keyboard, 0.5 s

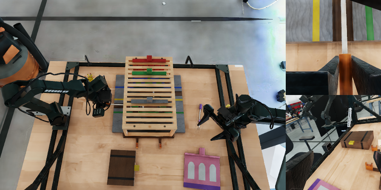R 272 831 203, -85 10 -52, -48 29 83, 80. L -195 1010 398, 44 90 -1, -1 -1 -100, 14. Camera 1047, 0 91 41, 100 0 0

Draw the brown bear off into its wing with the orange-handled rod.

L> a28 f1 w1 x14
